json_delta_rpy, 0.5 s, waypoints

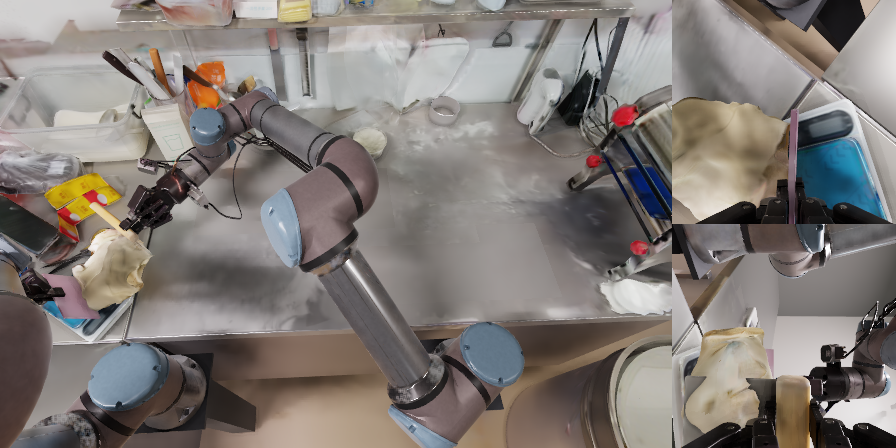R 329 417 187, -76 65 -8, -6 5 100, 28. L 195 571 137, 34 -39 -86, -54 67 -52, 7. Camera -143 -31 923, 53 -3 -85, -6 -100 0

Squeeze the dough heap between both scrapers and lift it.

{"right": {"position": {"x": -17.7, "y": 33.3, "z": 0.8}, "rotation": {"roll": 0.0, "pitch": -0.3, "yaw": 0.0}, "grip": 0.00}, "left": {"position": {"x": -16.2, "y": 31.0, "z": -0.6}, "rotation": {"roll": -1.0, "pitch": -0.6, "yaw": 0.0}, "grip": 0.00}}
